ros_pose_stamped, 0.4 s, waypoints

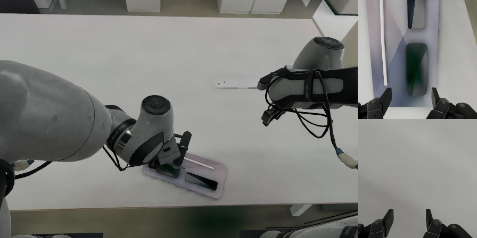R 430 -384 169, 0 0 -100, 50 -87 0, 55. L 312 33 74, 0 0 -100, -94 34 0, 66. Camera -1 3 846, 54 -5 -84, -2 -100 4
right_pose: {position: {x: 0.4298, y: -0.3837, z: 0.1694}, orientation: {x: -0.966, y: -0.259, z: 0.000, w: 0.001}}
right_gripper: {position: 0.0548}
left_pose: {position: {x: 0.3125, y: 0.0334, z: 0.0744}, orientation: {x: 0.573, y: -0.819, z: 0.000, w: 0.001}}
left_gripper: {position: 0.0662}

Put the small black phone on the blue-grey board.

right_pose: {position: {x: 0.4298, y: -0.3838, z: 0.1694}, orientation: {x: -0.966, y: -0.259, z: 0.001, w: 0.003}}
right_gripper: {position: 0.0542}
left_pose: {position: {x: 0.3740, y: 0.1304, z: 0.1076}, orientation: {x: 0.573, y: -0.820, z: -0.002, w: -0.002}}
left_gripper: {position: 0.0654}
